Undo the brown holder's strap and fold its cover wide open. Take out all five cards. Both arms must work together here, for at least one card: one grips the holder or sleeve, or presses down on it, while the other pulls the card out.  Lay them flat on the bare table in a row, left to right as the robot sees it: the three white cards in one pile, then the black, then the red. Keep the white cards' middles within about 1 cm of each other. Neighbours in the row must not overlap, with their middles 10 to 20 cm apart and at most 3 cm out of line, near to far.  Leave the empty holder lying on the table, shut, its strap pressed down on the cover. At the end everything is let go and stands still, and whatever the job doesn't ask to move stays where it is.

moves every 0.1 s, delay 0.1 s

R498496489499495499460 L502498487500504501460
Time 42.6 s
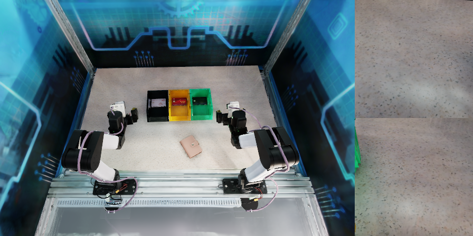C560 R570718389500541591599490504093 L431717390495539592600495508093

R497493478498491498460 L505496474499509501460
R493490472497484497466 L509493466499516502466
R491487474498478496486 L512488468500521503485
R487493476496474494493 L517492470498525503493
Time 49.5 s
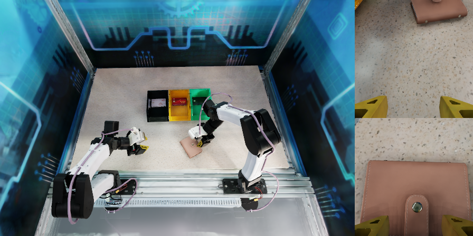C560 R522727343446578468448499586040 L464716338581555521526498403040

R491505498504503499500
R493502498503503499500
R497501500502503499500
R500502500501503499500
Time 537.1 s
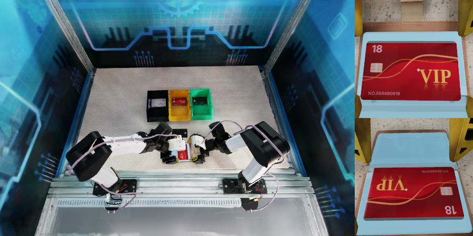C560 R514732334413548493493502600090 L500731332558581502506498400081

L493509497498500502500
L496507498
L498505499
L498504499
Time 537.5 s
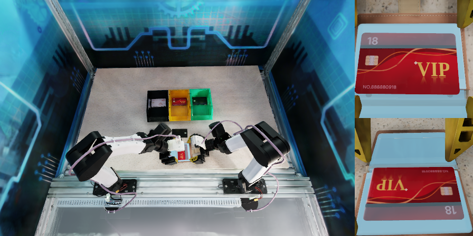C560 R514732334413548493493502600090 L499732331558582501506497400081

L498504499
L498501499499500501508
L498498499499500501508
L499496500499500501505
L500494501
L505494502
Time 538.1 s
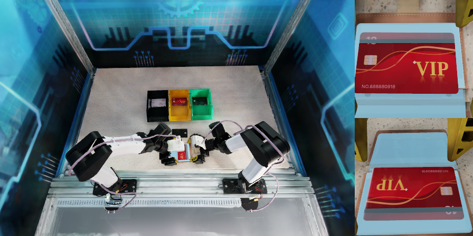C560 R514732334413548493493502600090 L499732331557582500505497400088

L508494504501500499500
L510495505
L512495505
L515495507502500497500
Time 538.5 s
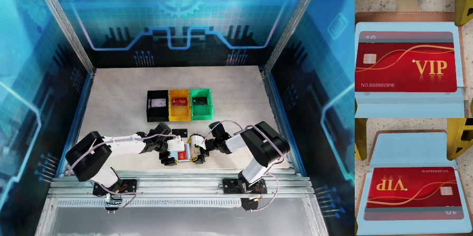C560 R514732334413548493493502600090 L499732331557582500505496400088

L516496508503500496500
L514498508502499497500
L513499506
L512499505
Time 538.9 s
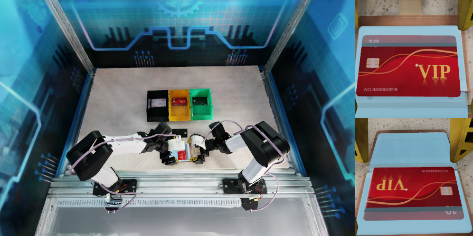C560 R514732334413548493493502600090 L500732332558582501505497400089

L511499505
L511499504
L510499504
L510499504
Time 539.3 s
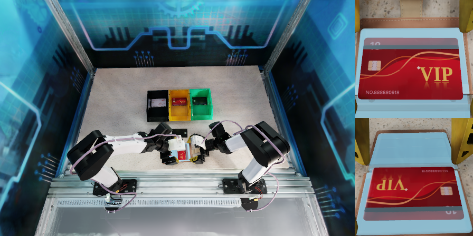C560 R514732334413548493493502600090 L500732332558581501505497400089

L510499504
L510499504
L509499504
L509498504
L508498503
